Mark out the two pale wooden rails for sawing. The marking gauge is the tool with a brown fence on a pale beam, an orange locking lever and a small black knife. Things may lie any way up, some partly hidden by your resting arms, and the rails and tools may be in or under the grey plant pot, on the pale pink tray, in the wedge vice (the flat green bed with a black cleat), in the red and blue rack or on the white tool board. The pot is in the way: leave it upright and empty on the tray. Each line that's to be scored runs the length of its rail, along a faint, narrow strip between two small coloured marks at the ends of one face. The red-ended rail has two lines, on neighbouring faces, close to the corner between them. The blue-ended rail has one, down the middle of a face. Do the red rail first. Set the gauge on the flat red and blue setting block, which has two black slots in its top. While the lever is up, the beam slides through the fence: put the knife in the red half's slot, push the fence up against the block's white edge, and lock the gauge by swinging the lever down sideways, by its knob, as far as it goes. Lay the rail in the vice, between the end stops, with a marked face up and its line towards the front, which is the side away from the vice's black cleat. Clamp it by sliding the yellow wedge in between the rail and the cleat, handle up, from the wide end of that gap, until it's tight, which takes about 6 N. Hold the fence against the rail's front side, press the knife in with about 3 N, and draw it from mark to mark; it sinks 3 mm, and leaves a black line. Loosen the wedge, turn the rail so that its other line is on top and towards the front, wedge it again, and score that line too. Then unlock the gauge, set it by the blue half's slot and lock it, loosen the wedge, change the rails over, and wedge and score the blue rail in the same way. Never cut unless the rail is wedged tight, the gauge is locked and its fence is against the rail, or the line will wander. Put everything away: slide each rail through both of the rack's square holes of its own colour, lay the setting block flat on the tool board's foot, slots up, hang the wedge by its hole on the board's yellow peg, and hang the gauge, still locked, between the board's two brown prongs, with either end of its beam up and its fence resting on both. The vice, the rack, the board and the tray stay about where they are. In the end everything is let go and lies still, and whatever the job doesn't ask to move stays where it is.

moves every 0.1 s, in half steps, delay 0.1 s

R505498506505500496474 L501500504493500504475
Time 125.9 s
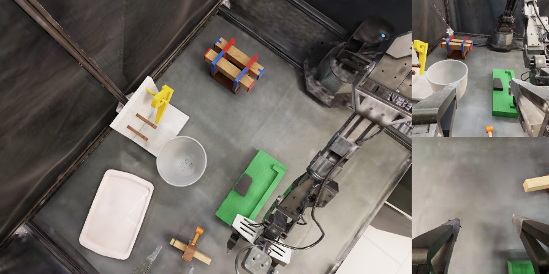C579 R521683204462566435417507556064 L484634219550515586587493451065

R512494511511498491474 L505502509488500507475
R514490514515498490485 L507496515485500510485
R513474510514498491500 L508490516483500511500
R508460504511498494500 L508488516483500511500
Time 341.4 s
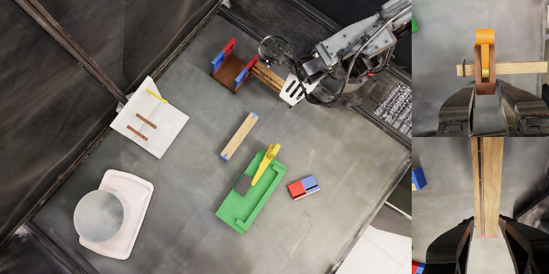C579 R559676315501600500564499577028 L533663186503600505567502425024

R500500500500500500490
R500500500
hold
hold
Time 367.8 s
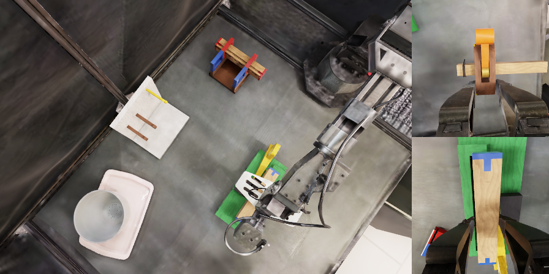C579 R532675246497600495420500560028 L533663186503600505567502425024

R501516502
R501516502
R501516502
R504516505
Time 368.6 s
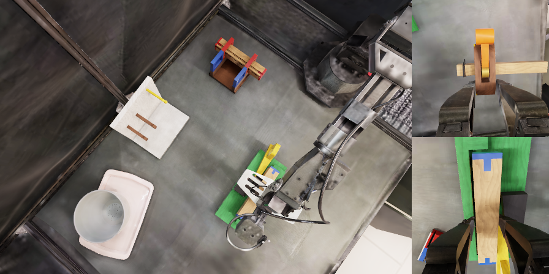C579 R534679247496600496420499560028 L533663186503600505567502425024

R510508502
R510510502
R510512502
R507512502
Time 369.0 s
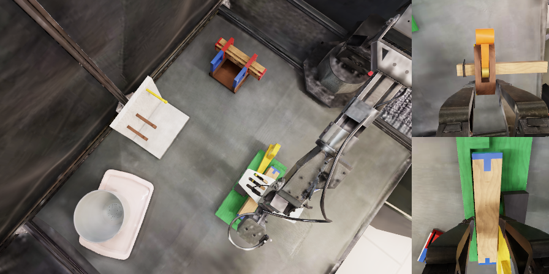C579 R534679247495600495420499560028 L533663186503600505567502425024

R505510503
R505508503503500497514
R505508503503500497513
R505510503503500497511
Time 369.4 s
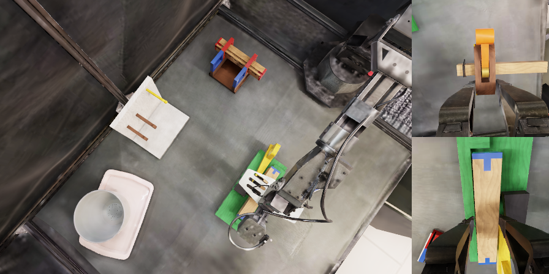C579 R534679247495600495420499560033 L533663186503600505567502425024

R506508501
R504508502
R503508503
R501508502
R500506500
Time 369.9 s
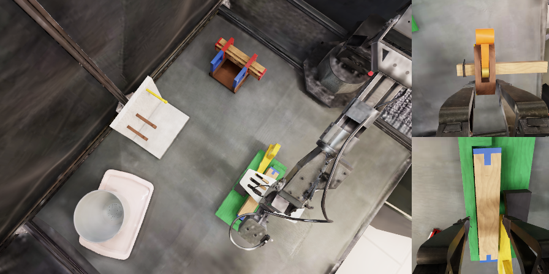C579 R535679247495600495420499560039 L533663186503600505567502425024

hold
hold
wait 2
R500478500
R501456502
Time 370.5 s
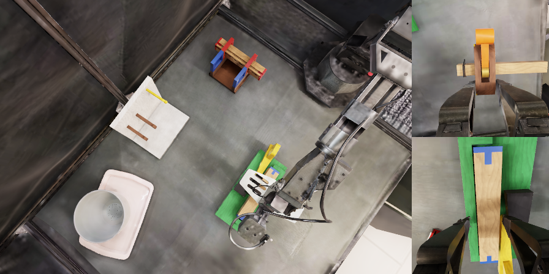C579 R535680247496600497420499560039 L533663186503600505567502425024

R506436508496500501500
R510420512488498502500
R519426526484498503500 L500502531498496501490
R527442543483498501500 L498504561498492501490
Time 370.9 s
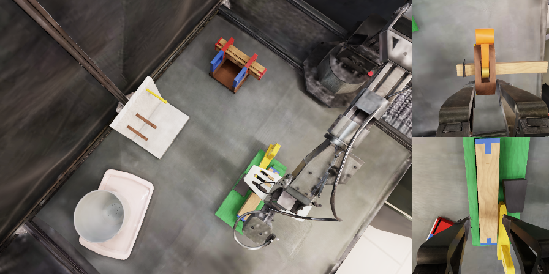C579 R538672249497600495420501560039 L533663186503600505567502425024

R524458545484500500500 L497504575498488501490
R524464548482500500500 L496502583500486500490
R527470553479500499500 L500498582500488500490
R525474549479500499500 L501496577500488500490
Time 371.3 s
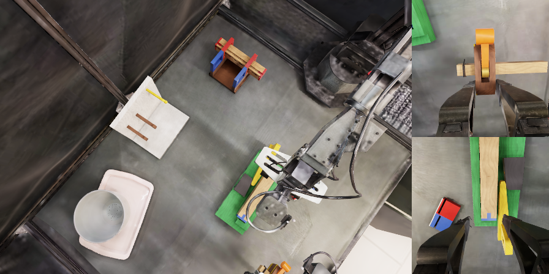C579 R543665256498599485419507558039 L533664198502600504571502429024

R525480552479502499500 L498500579497486500490
R527484558477500498500 L497504582499486498490
R523488553477502498500 L496504578499486498490
R524494555475502497500 L489520571500486500490
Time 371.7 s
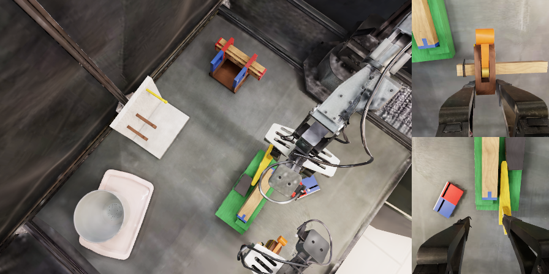C579 R548661266499596472418515556039 L532665211501600504576502435024

R528500560472500497500 L485534567500486500490
R523502553475502497500 L484536557499488498490
R521510558471504496461 L490520539500494497490
R526518564465500495461 L496504521
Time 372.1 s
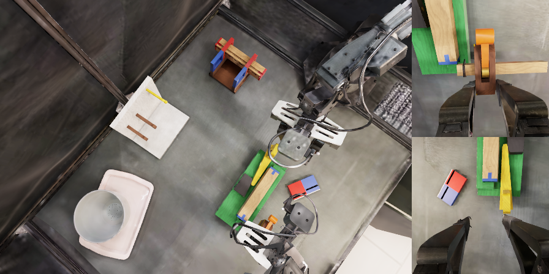C579 R553660275500590457418524551032 L530671220500600503581501441024

R518518550472504494475 L502498509
R513528541469506494500 L502496506
R515540537462500492500 L504496505
R500554528458502490500 L504496505
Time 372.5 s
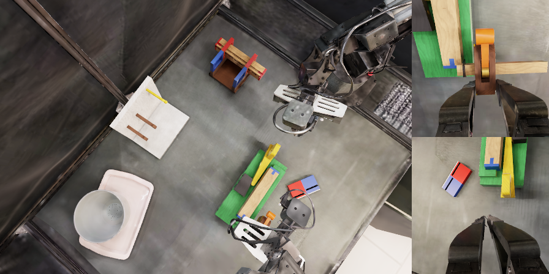C579 R556663284502581441417534544000 L529671222501600503581501441024

R489556512461506488500 L503496503
R490550498470504488500
R490540488478504492500
R489532486485504494500
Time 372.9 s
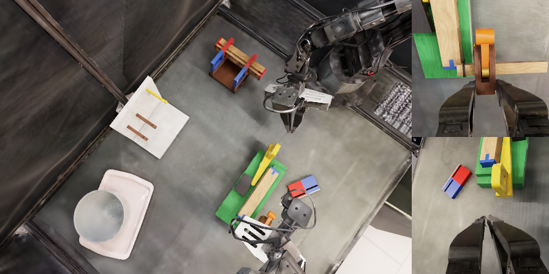C579 R555672286504567426418544536000 L530671222501600503581501441024

R490524485489502493500
R493522488492500494500
R493518488493500495500
R491514489493500498500
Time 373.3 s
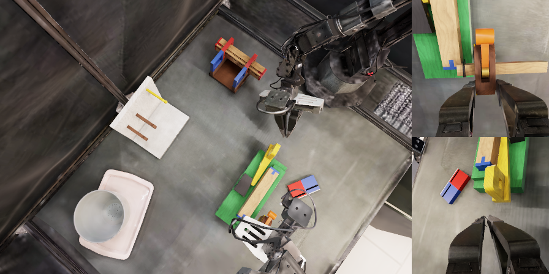C579 R553676284505562422419548534000 L530671222501600503581501441024

R488512489494500499500
R490512488494500499500
R491510489
R494504492
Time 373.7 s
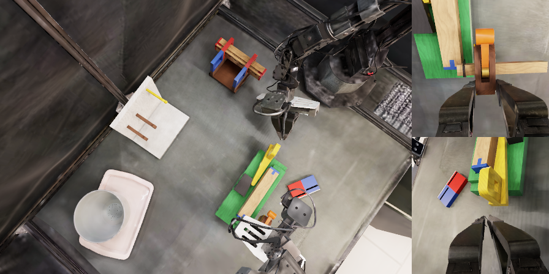C579 R552678282505561421420550533000 L530671222501600503581501441024

R496502495
R497500497
R497500497
hold
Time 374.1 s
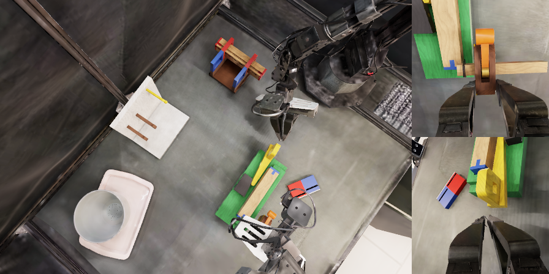C579 R551678282505560420420550533000 L530671222501600503581501441024

hold
hold
hold
hold
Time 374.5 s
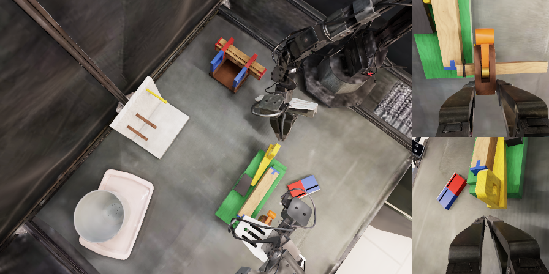C579 R551678282505560420419550532000 L530671222501600503581501441024

R490502490
R480504482
R478504474
R480502470
R482502468
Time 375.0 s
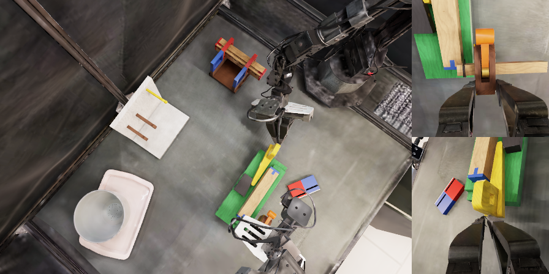C579 R548679278505559420419550531000 L530671222501600503581501441024

R483500467
R483502467
R482500468
R488500479
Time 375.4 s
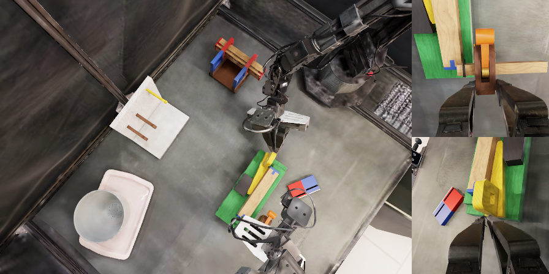C579 R546679273506560420419549531000 L530671222501600503581501441024

R489500483
R487500485
R490500488
R490502488
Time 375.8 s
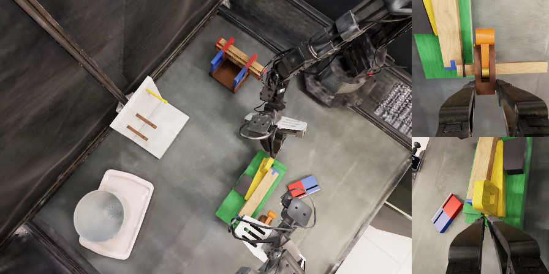C579 R544679269506560420419549531000 L530671222501600503581501441024

R490502488
R491500489
R491500489
R487498485
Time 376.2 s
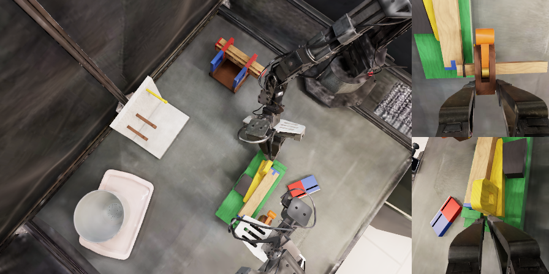C579 R543680268506560420419550531000 L530671222501600503581501441024

R489498486
R492496491
R494496492
R494494492
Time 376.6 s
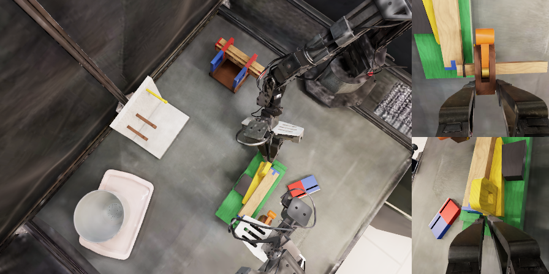C579 R542681267506560420419550532000 L530671222501600503581501441024

R494494492
R495496494
R495496494
R495496494
R494494492
R494494492
R494494492
R494494492
R494494492
R494494492
R492492494
R492492491
R492492491
R491492492
R491492492
R491490492
R491492492
R491492492
R492490491
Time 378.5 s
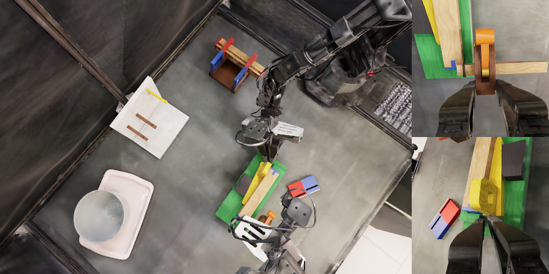C579 R542681267506560420419550532000 L530671222501600503581501441024

R491492492
R491492492
R491492492
R496496498 L493504504
R501498502500500500500 L488504507
R503500503 L488504507
L484504508
L481504508
L479504509
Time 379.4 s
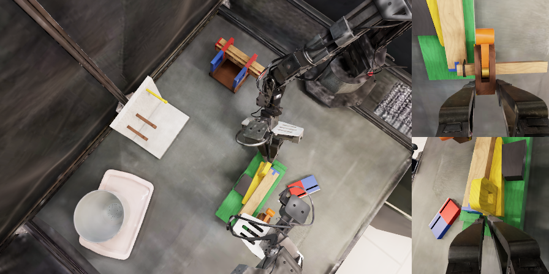C579 R542681267506560420419550532000 L529671224502600503581501441024

L484502505
L484504503502498499490
L483504504503500497490
L485500504
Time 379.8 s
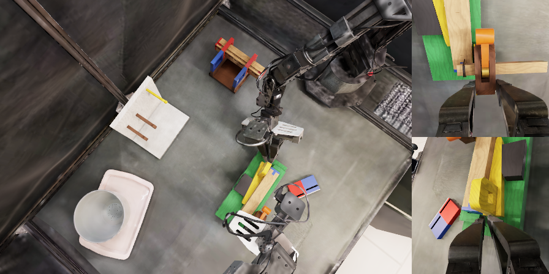C579 R542681267506560420419550532000 L527672225501600503581501441024

L488494504
L490494503
L491494502
L493494501
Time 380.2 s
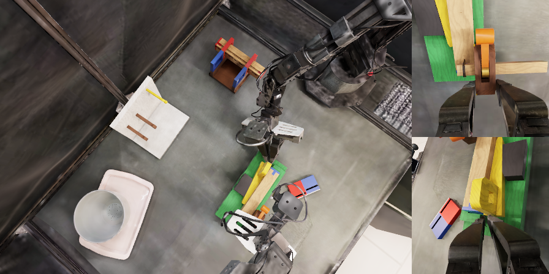C579 R543681267506560420419550531000 L526673225502600504581501441024

L493494501
L496496501
L496498501
L497498503
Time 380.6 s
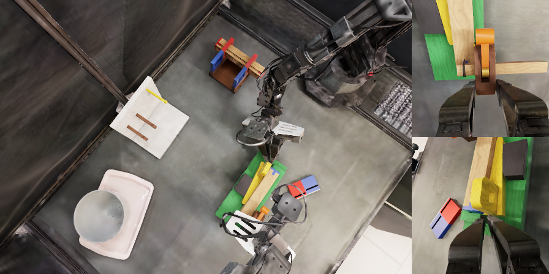C579 R543680267506560420419550531000 L526672225503600504580500441024

L497500503
L497500503
L497500503
L497500503
L497500503
L497502503
L497506503503498500490
L497512503506498498490
L497516503509500495490
L497518503512500493490
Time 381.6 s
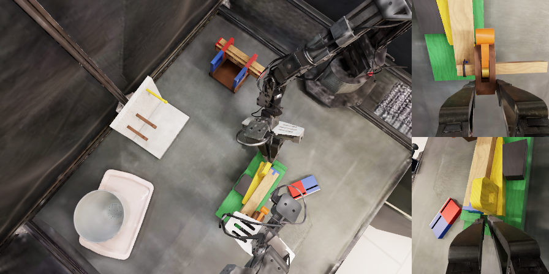C579 R543680267506560420419550531000 L526673225504600506581500441024

L496518501512500493490
L496518501515500493490
L496518501516500492490
L504516512512500496490
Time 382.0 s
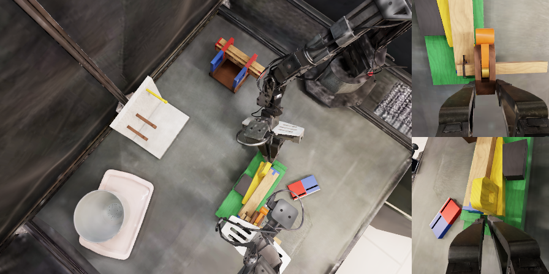C579 R543680267506560420419550531000 L525674225510598514581500441024

L513514525
L521512535
L524514539
L524512542
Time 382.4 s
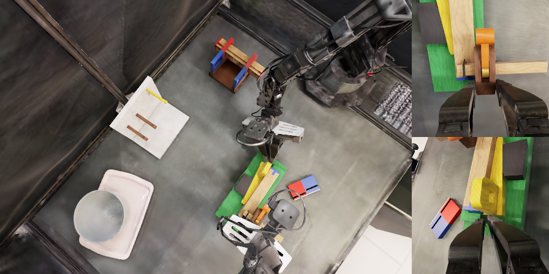C579 R543680267506560420419550531000 L527674227512598518580501441024

L525512544
L527512543
L525512544
L525512544
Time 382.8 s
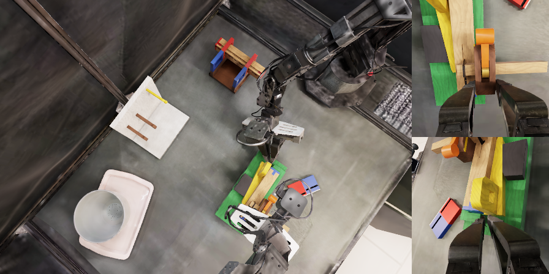C579 R543680267506560420419550531000 L532674233512598518580501441024

L527512543
L525514544
L525514544
L525512544
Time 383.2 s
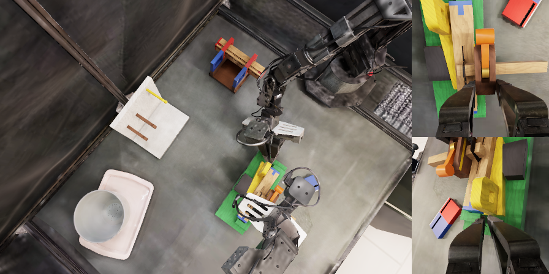C579 R543680267506560420419550531000 L536674239512598518580501441024

L524512542
L524512542
L526512541
L524514539
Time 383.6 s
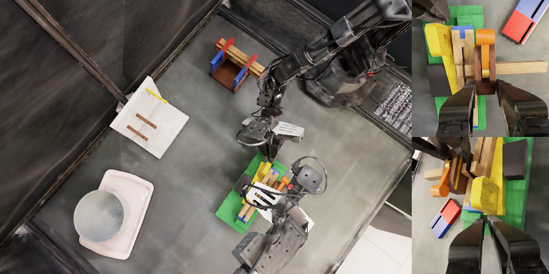C579 R543680267506560420419550531000 L540675244512598518580501441024

L520514538
L515514531
L511512522
L508510519
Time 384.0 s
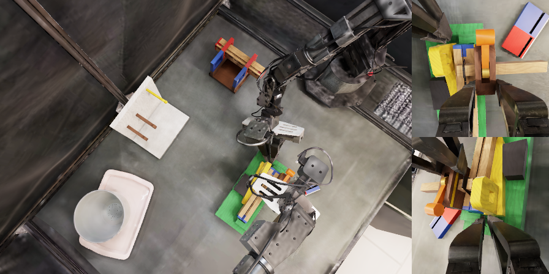C579 R543680267506560420419550531000 L543675249512598518580501441024

L509510521
L510510525
L512510524
L511510522
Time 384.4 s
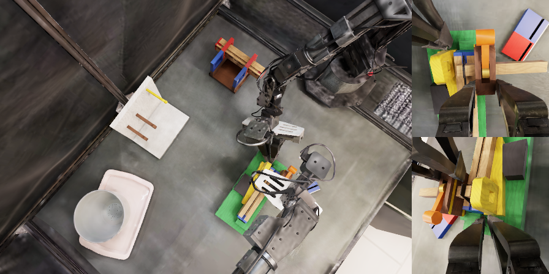C579 R543680267506560420419550531000 L545675251512598517580501441024

L507510518
L504512515
L503512510
L502512509
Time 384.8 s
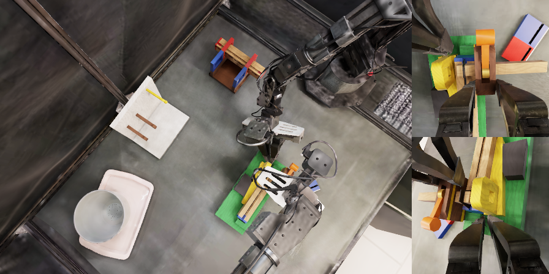C579 R543680267506560420419550531000 L546675252511598518581501441024

L500500500
L500500500
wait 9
R509480521 L506470492
R517460543 L513440484
R529432548507510502500 L493418459508488494490
R539418541517520505500 L472402435516478485490
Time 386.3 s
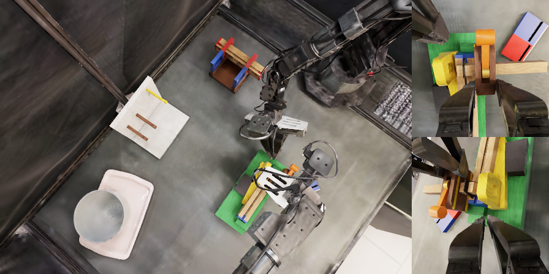C579 R545676271506561421420550533000 L545672251510598517582502442024

R547430516521522506540 L459410428520478481490
R548454499522520508540 L462434425519482482490
R547468488521518506540 L470452426516486485490
R543478480522520508534 L462460444516484485490
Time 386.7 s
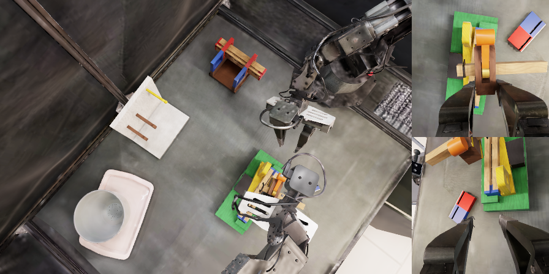C579 R552664274493569428425544550037 L534659243514594530591500458024

R545486473523520507521 L450468458516482485490
R540490473520516509509 L453474471514484486490
R537494470520514512500 L448482483513484487490
R531494465520516512500 L439486495513482487490
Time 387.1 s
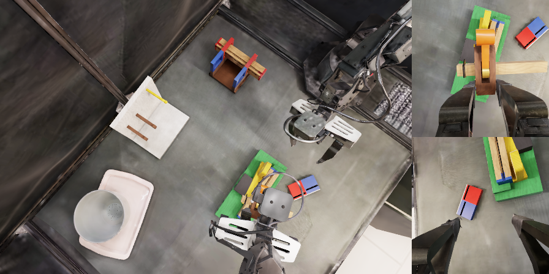C579 R561663271484579440434537566064 L524653238517590540595495470024

R528490459518514516500 L436488503514482486490
R528494452518512516500 L435490506514482486490
R526502450520514515500 L434492505514482486490
R526506450519514513500 L437492505513482487490
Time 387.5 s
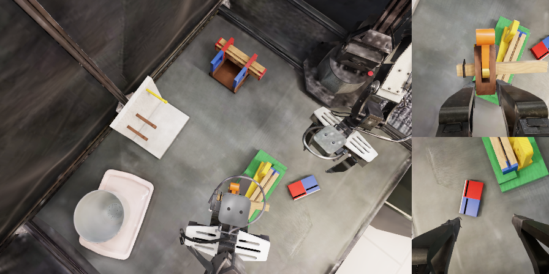C579 R568664266475585454444526579064 L510651240518584551598489483024

R524514450519514513500 L437494505513482487490
R524524450517514512500 L437496505514482489490
R520526452516514510500 L443496506512482490490
R515514462509508508500 L467502501508490494490
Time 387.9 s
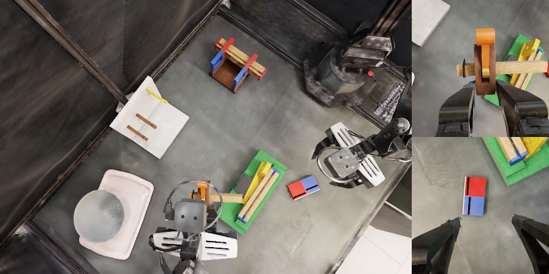C579 R573669261466589469453512587064 L496648242517577561598482496024

R507520468507506505500 L476502502503494495490
R501524473505508503500 L479504499503494495490
R501526473505508503500 L477504501503492495490
R500520474504506505500 L484506500503494495490
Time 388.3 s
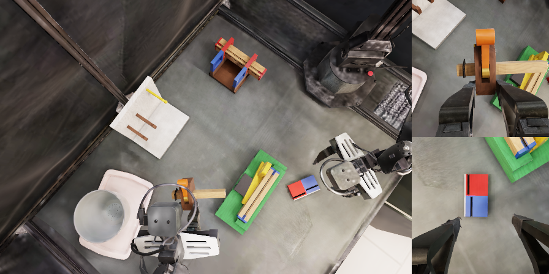C579 R574674258463590478458505591064 L489647244515574566597478503024

R503516475503504503500 L492506499
R502512477 L497506500502500499490
R501510479500502503500 L499506498502500499490
R501508479500502503500 L500508497500500497490
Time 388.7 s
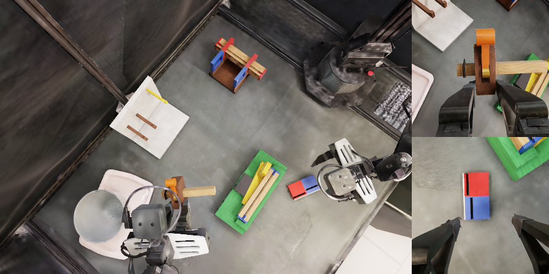C579 R574678257461591483462501592064 L484646244514571569597475506024

R502508477500502503500 L499508498500498497490
R502506477500502503500 L500508500
R502502480 L507510499
R502498483 L513510497
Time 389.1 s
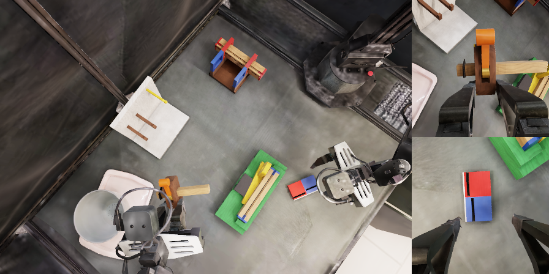C579 R574681256460591485464499593064 L482646245513570570596474509024

R502494483 L515510496
R502494483 L515510496
R502494483 L515510496
R502494483 L517510496
R501494489 L515510496
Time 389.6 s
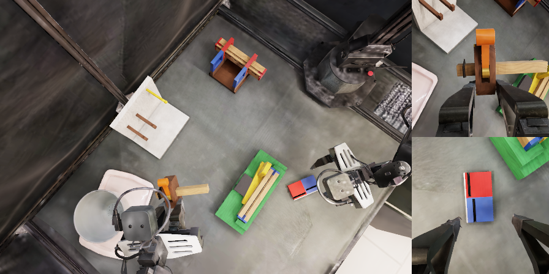C579 R574681255460590485464499593064 L481646245513570570596473509024

R501496492 L513508497
R499498496 L509506498
R500500497 L506502501
hold
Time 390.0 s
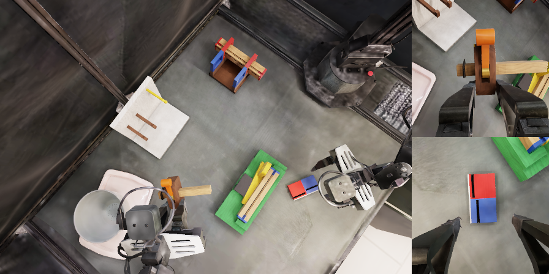C579 R574680254460590484463500593064 L483647244514571569596474508024

hold
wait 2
R495516497
R491530495
R485534494
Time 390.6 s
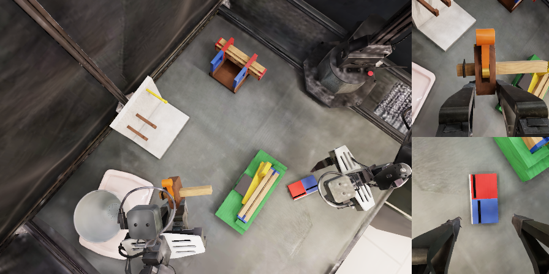C579 R574682253460590483463500593064 L483647244514571569596474508024

R486528499
R484526503
R485522504
R487522506
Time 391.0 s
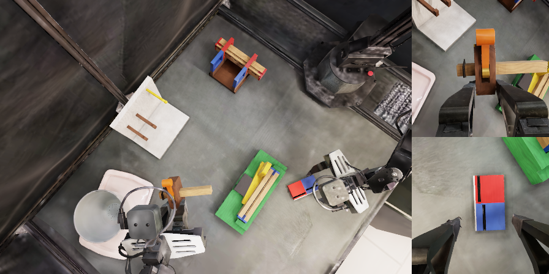C579 R573686251460590483462501593064 L483647244514571569596474508024

R487520506
R486520509
R486520509
R488516510
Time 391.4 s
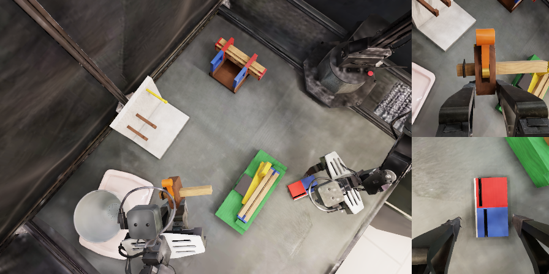C579 R572689250460590482462501592064 L483647244514571569596474508024

R490510510
R492506512
R495506512502502499489
R495504512502502499489
